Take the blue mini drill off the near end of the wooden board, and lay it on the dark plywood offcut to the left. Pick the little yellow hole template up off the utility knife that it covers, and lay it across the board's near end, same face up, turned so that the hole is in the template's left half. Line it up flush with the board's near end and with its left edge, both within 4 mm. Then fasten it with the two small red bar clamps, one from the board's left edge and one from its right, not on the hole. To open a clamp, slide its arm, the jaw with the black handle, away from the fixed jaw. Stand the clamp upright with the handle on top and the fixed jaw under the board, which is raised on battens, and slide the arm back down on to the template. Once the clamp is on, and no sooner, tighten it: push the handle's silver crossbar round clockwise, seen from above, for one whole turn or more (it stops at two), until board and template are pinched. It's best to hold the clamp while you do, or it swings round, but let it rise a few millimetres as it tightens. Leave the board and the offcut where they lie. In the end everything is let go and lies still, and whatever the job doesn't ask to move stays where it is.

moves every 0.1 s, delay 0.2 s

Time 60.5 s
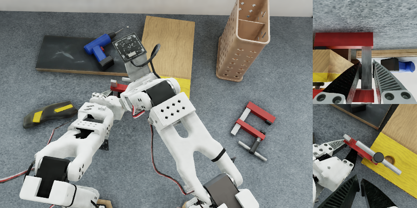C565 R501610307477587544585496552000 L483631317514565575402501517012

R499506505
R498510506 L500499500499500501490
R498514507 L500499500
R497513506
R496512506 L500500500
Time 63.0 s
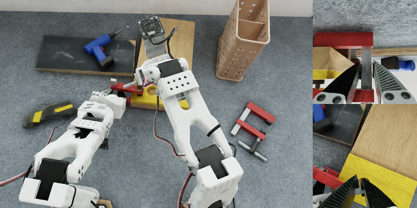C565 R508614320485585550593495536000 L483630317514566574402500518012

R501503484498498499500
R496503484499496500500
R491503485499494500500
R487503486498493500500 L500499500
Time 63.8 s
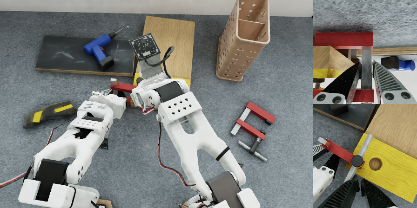C565 R505614310480586548589496545000 L483630317514566574402500518012

R484503504498495499500
R485503507498497499500 L500499500
R489504510
R492504512
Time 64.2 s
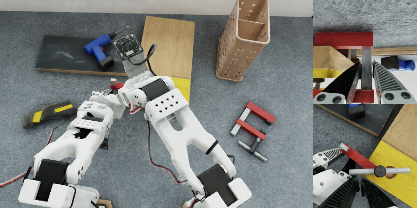C565 R498613311476585547586496552000 L483630317514566574402500518012

R497505513498502499500
R501506515498503499500
R507506515497505498500
R511506515497506498500
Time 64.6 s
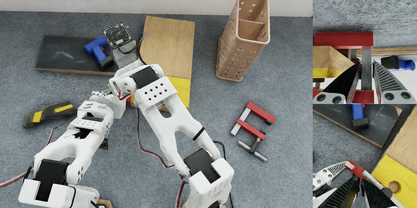C565 R494613316475584547585496553000 L483630317514566574402500518012

R516505513498507499500
R519506511498508499500
R521506508498508499500
R523506505497508499500
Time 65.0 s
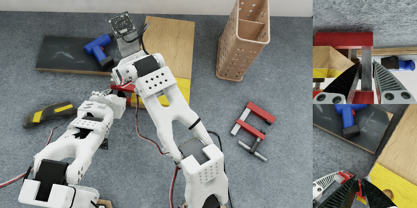C565 R497612322478584549588496547000 L483630317514566574402500518012

R522505501498507499500
R522505497498507499500
R515505497498505499500
R507504498497502499500
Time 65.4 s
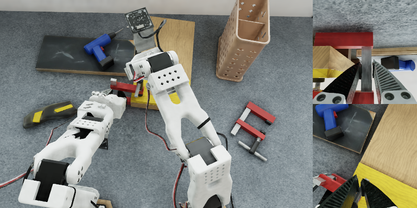C565 R503612323482584551591496540000 L483630317514566574402500518012

R503499496497501499500
R503495495
R503494495
R502494495
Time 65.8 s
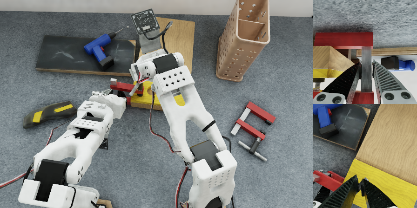C565 R505612322484585550592495538000 L483630317514566574402500518012

R502493496
R503494496
R503494496500500500500
R503494496
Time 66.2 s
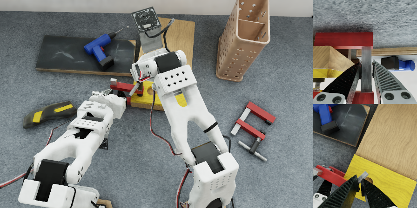C565 R506610320484586549592495538000 L483630317514566574402500518012

R503497496
R502500498
R502502498
R502503499
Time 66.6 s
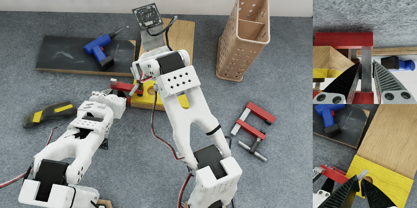C565 R506606319483585551592495538000 L483630317514566574402500518012

R502502500
R502502499
R502503499
hold
hold
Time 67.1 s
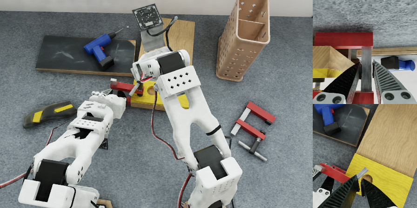C565 R507607319484585550592495538000 L483630317514566574402500518012

R503497494498497497500 L500500500499500500505
R505493488497493494500
R518494488497492490514 L500499501500500500514
R531497491496493488506 L500500500500500500510
R532500493496496489500 L500502500499500500507
R531503495496497491500 L500506494496501501500
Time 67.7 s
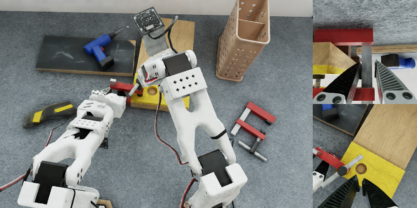C565 R512605315489589544587488547004 L484628318514564575402500518018

R535506496494497490500 L501505491497501501500
R538508496493497490500 L502504491
R523505497496499495500 L501504493
R522507497495499495500 L499498490498501501500
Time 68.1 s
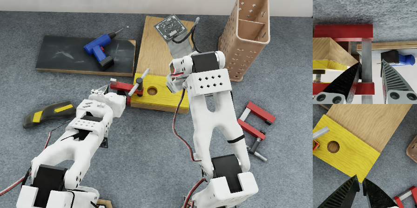C565 R525607314500593537582479554003 L483628317514564575402500518021

R530510496493497494500 L498494485
R536514495491497494500 L498494481
R522511496493499496500 L499499487
R521513495493498497500 L495489490495498500492
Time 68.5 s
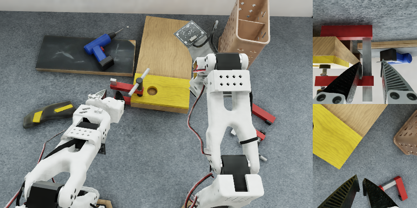C565 R536609313507595531578476558003 L483625313514564576402500518021

R527516495492496496500 L491476488491496500492
R532519494491496497500 L489468489493495500494
R521513497494498498500 L492479494497496500500
R521514496494498499505 L502482495495501500493
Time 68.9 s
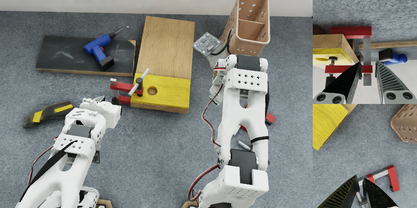C565 R546614311510597521573478565003 L481619307513572569402501517014

R527517496493495499505 L511480492491506501494
R532520495492495499500 L515475493492507501500
R521513497496497500500 L510486495495505500500
R518511497496498500500 L507495498496503500495
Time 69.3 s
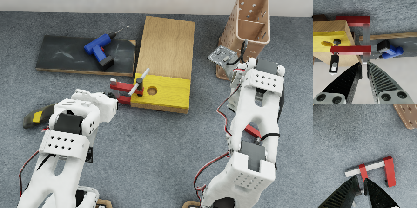C565 R555620309511599512569484570004 L481611305512576564402501518005

R518511497495496501500 L507498497495503500495
R519513495494497502500 L507498498496503500500
R515511495495497502500 L505499498497502500500
R512509496496498501500 L504500498497502500500
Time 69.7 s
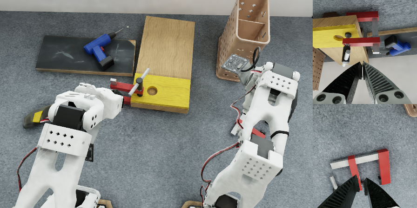C565 R564625308510599505565489575004 L485605304516578560403501524000

R509507497497498501500 L504501499496502501500
R505504498 L503502499497501501500
R505503498 L502503499
R506504498498499501500 L501504499
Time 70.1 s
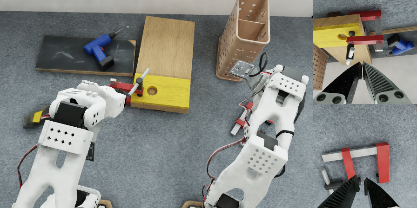C565 R568628307508600501562494578004 L486604303517579559403501526000

R507505498 L501503499
R507505498498498501500 L501502499
R507505498 L501503499
R505504498 L501502499
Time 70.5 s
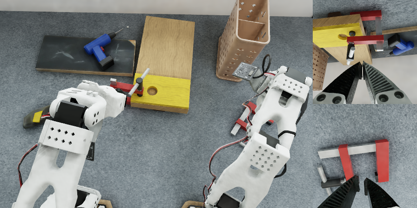C565 R570629306508600500562495579004 L486604303517579559404501526000

R502502499
hold
hold
hold
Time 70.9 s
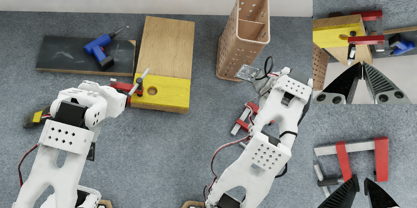C565 R571630306507600499561496579004 L486604303517579558404502527000

hold
hold
hold
hold
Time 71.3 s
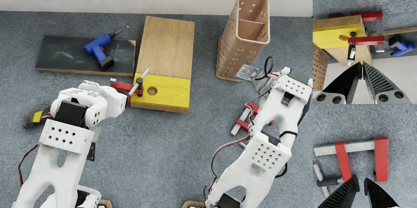C565 R571630306507600499560497580004 L486604303517580558404502527000

R500505500
R499510501
R498515502500499500500
R497519501
R498519501
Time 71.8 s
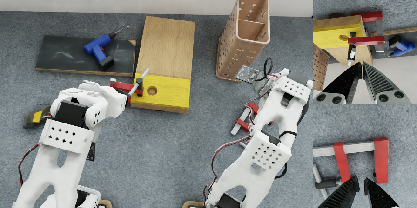C565 R572632306507600499560496580004 L486604303517580558404502527000

R498517501
R499510500
R498504500
R498499501501499500505
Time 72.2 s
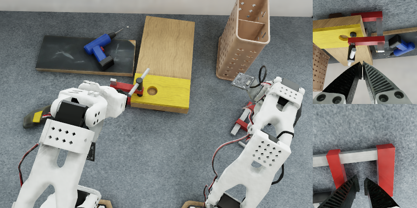C565 R572638306507600499560497580004 L486604303517580558404502527000

R498498500501499500505
R496498497500500500515
R494498495499500500513
R493499494499500501521
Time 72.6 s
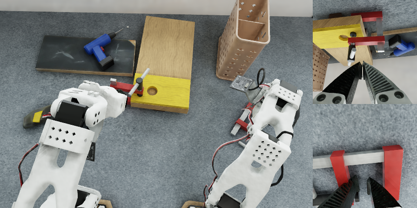C565 R571640305505600496561500580010 L486604303517580558404502527000

R492499493498500501514
R491499492498499501522
R491500492498500501516
R494500496499499501511
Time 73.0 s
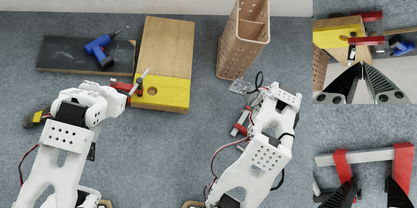C565 R569640301504600493561503579032 L486604303517580558404502527000

R497500500
R497500502
R498500501
R498499502
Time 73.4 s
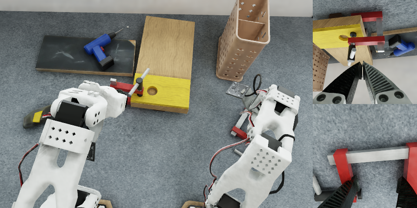C565 R568640300502600491561505579043 L486604303517580558404502527000

R498498501499500500500
R501490503500501500495
R504481504501503499495
R502485506507511495495
R499491506512519492500
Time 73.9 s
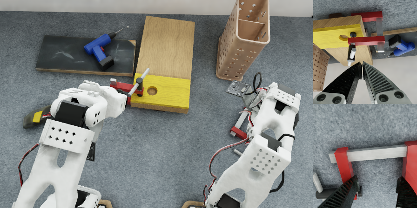C565 R567638300502600490560507579041 L486604303517580558404502527000

R497496503514523493500
R497497503516525494500
R497498503517525495500
R496498503518525497500
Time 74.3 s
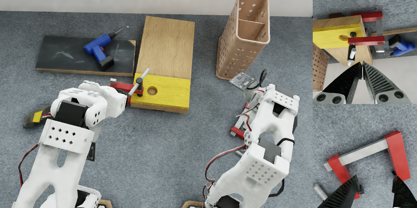C565 R567635301509600502578491563038 L486604303517580558404502527000

R497498503519525498500
R497498503520524500500
R497498502520524502494
R496498503521523503494
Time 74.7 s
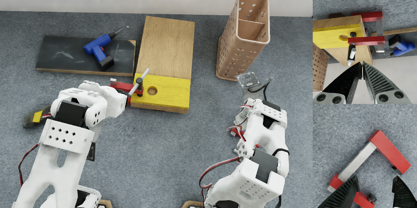C565 R566635301519596522594475525038 L486604303517580558404502527000

R496497504522522505495
R497498503522522507500
R497498502521520507500
R496498502520518508500
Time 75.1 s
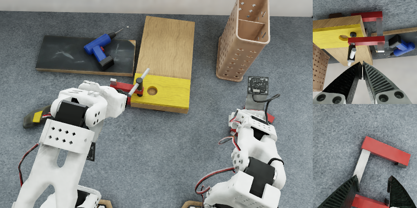C565 R564635302527585544596481478032 L486604303517580558404502527000

R497498502515512506500
R498498501510507504500
R499498501505504502500
R500498502
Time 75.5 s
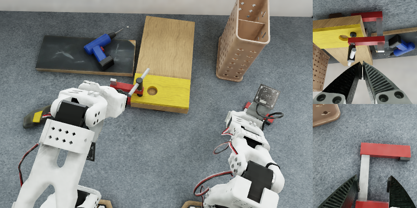C565 R563635302531576557589497455032 L486604303517580558404502527000

R500498502
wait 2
R500498502
hold
R499502503
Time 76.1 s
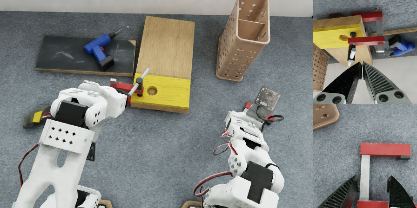C565 R562635302531575558588499453032 L486604303517580558404502527000

R499505505501499500500
R500509506
R501512504
R502512503
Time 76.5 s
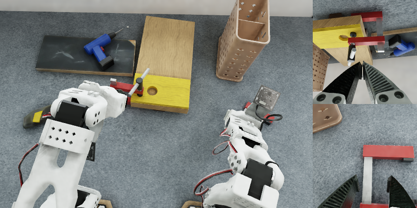C565 R562636304531574559588500453032 L486604303517580558404502527000

R502512504
R502508502
R503504499
R502501499500501500468
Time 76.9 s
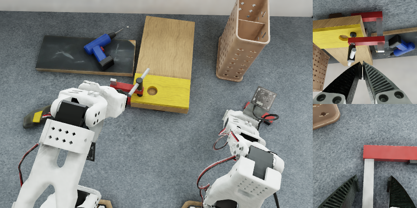C565 R563640305531574559589500454032 L486604303517580558404502527000

R502501499500501500468
R501501499500500500480
R501501499499500500489
R501501500500500500489
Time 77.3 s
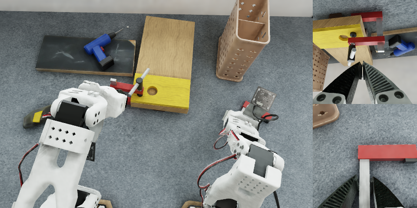C565 R563640305531574559589500453012 L486604303517580558404502527000

R501501500500500500489
R500498498499500500490
R499495496
R498487495499501501490
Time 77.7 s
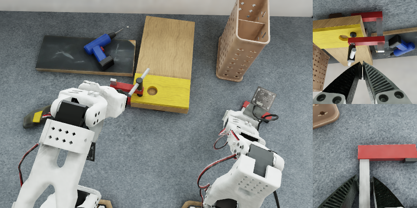C565 R563640305531574559589500454012 L486604303517580558404502527000

R498480497
R499476498
R499477498
R500485499
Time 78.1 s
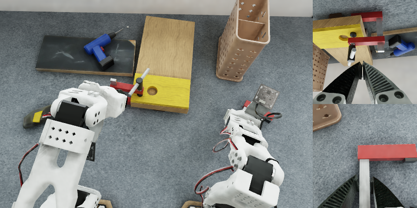C565 R562636304530576558588500453012 L486604303517580558404502527000

R500493500
R500498500
R501498500
hold
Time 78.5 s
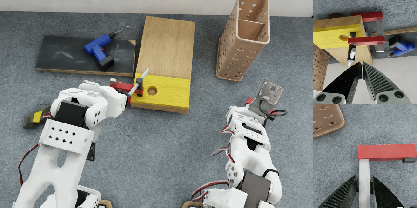C565 R562631303531575558589500453012 L486604303517580558404502527000

hold
hold
hold
hold
R498497501498495497490
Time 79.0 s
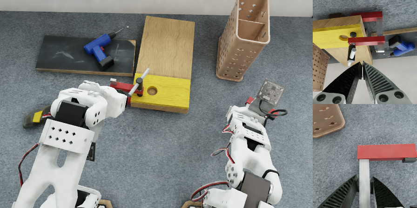C565 R562631304531575559589500453012 L486604303517580558404502527000

R496495501497490493490
R494489502495482487490
R493486502492477483490
R492484502492474480490
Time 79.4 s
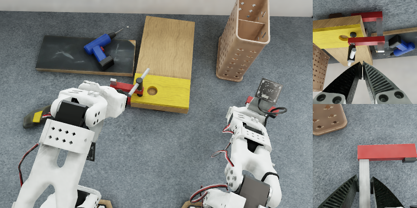C565 R562629303531575558592492461012 L486604303517580558404502527000

R491484503492473479490
R491487502492473479490
R491490502492473479490
R491493502492474479490
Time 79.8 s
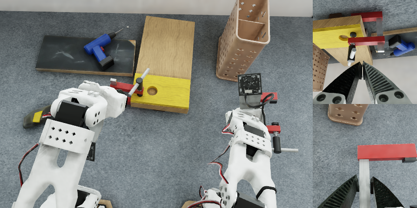C565 R560624304531574560594467493012 L486604303517580558404502527000

R491496502492474479490
R491498502492474479490
R491498503493474478490
R491498503494474478490
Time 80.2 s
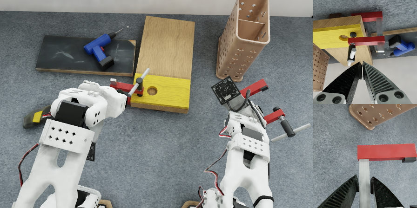C565 R558620305530572562571440536012 L486604303517580558404502527000

R491498503493474478490
R492498503494475478490
R491498503494475478490
R491498503494475478490
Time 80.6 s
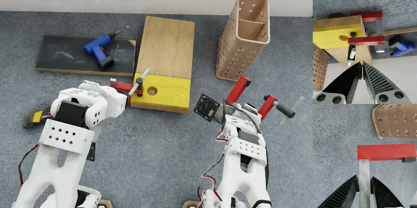C565 R555620305529572563537431562012 L486604303517580558404502527000

R492498503494475478490
R492500503494474477490
R491500503494474477490
R491503502493475478490
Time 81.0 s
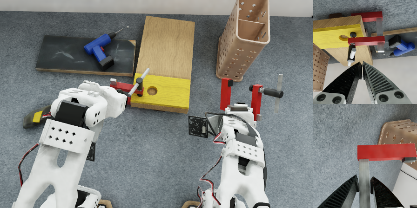C565 R551619307527570566484436575012 L486604303517580558404502527000

R492504502494475478490
R492505502494474477490
R491506502493474477490
R491507502493474478490
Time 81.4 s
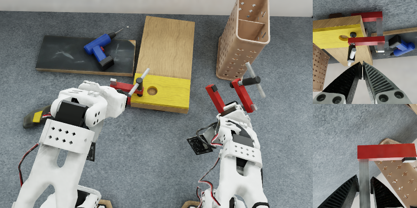C565 R548620308525568569439456566012 L486604303517580558404502527000

R492508502493474478490
R492509502494475478490
R492509501495476478490
R494514501496483486490
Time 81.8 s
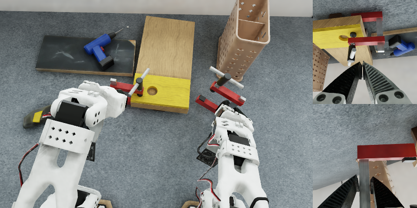C565 R544622308522567571409488540012 L486604303517580558404502527000

R496518501498491494490
R497513500498496498490
R497506499
R498502500
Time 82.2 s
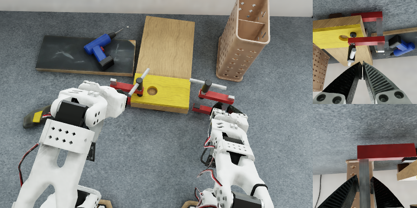C565 R542627309520566572403505522012 L486604303517580558404502527000

R498501500
R498501501
R498501501
hold
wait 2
